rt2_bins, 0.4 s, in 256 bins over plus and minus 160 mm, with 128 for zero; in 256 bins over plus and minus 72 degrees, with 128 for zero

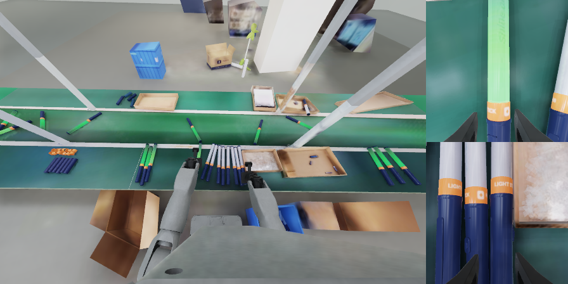R 422 -187 61, 48 3 -88, 3 -100 -1, 32. L 525 169 64, 48 -4 -87, -6 -100 1, 32. Base. Head 0 57. Camera 158 59 914, 54 -1 -84, 0 -100 2

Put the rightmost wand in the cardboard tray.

0 130 126 129 127 127 128 165 131 130 125 128 128 128 165 128 128 128 128 128
